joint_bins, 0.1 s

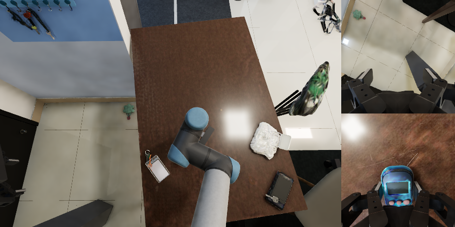R joints -186 -51 89 -128 -90 98, 688 -184 25, 0 0 -100, -97 25 0, 50. L joints -203 -116 117 -90 -91 18, 328 254 307, -2 -1 -100, -66 -75 2, 85. Camera 508 -160 846, 29 11 -95, 35 -94 0

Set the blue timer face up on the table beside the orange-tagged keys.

128 126 127 131 128 128 28 128 128 128 128 128 128 255
